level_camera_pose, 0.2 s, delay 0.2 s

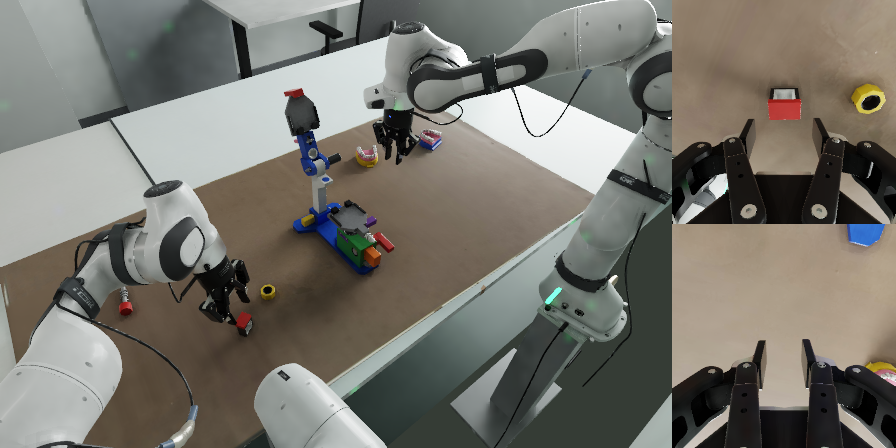R 159 663 928, 1 100 3, -76 -1 65, 32. L -217 790 521, 24 97 -9, 35 0 94, 58. Camera 868, 0 70 71, 100 0 0
R540666482501600503424499565032 L446697380524597491535500594058

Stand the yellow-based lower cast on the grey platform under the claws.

R543662495500600501415500553032
